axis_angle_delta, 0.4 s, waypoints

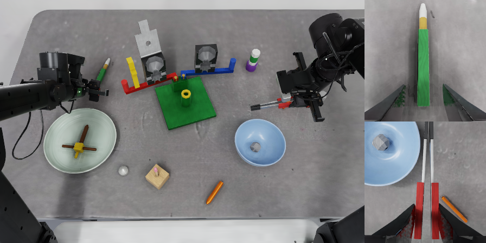R 346 -266 144, 10 10 -99, 99 9 11, 23. L 467 284 33, 61 -15 -77, -24 -97 0, 38. Camera -9 14 713, 46 -1 -89, -1 -100 0

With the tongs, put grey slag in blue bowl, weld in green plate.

right position: -0.3 -7.6 -7.2; rotation: 0.66 0.23 -0.72 19.9; gripper: 0.0
left position: 0.8 -0.2 -0.8; rotation: 0.04 -0.98 0.19 0.3; gripper: 3.8
